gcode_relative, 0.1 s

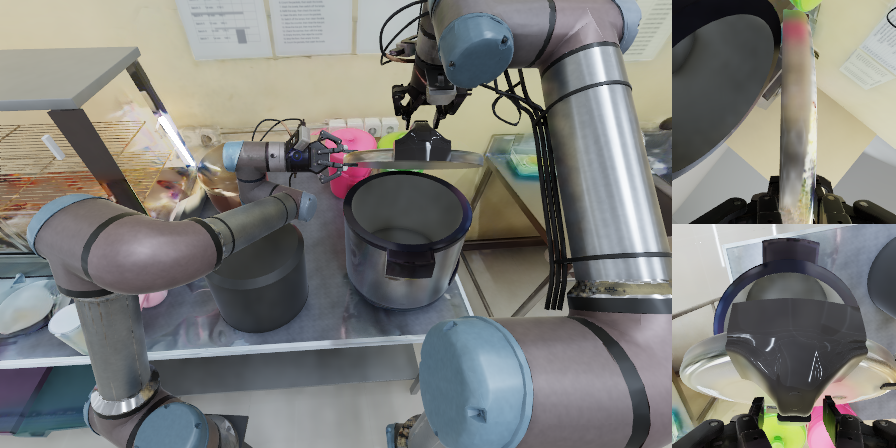R 531 -170 599, 36 -7 -93, 4 100 -6, 54. L 576 -26 475, 12 -99 -7, 62 2 78, 28. Camera -85 -9 916, 69 3 -72, 4 -100 0

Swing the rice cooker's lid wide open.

T1 G91 G1 X-5.4 Y0.2 Z2.3 A0.0 B0.0 C0.0 S54.6
T2 G91 G1 X0.0 Y0.0 Z0.0 A0.0 B0.0 C0.0 S0.0
